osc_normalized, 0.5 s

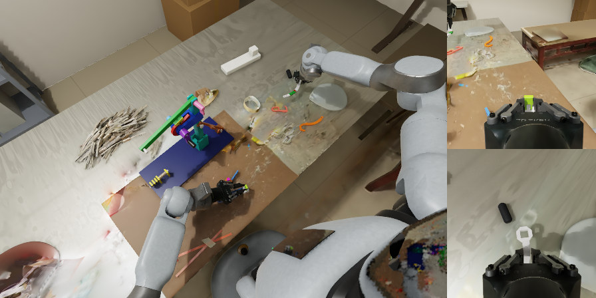R 597 -626 63, 29 -34 -90, -74 -67 2, 14. L 314 -89 59, -16 -85 -50, -98 19 0, 16. Camera 138 129 960, 36 -24 -90, -55 -83 0

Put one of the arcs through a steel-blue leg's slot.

[-0.074, 0.410, 0.121, 0.103, 0.136, 0.336, 1.00, 0.000, 0.000, 0.000, 0.000, 0.000, 0.000, 1.00]
